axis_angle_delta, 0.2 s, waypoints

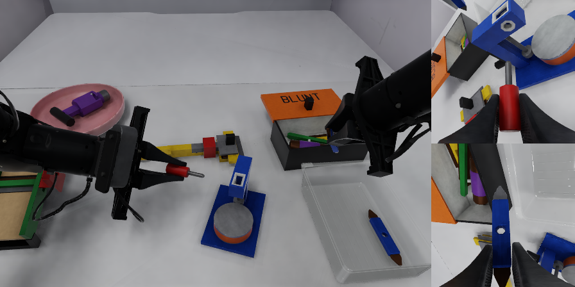R 326 -216 142, 46 26 -85, -89 13 -44, 16. L 311 30 89, 17 -88 -45, -67 23 -70, 15. Camera -2 -16 427, 74 -4 -67, -5 -100 0

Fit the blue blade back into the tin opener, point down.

right position: -1.4 3.3 1.4; rotation: 0.87 0.45 -0.17 8.8; gripper: 0.0
left position: 0.0 0.0 0.0; rotation: 0.09 0.43 0.90 0.1; gripper: 0.0
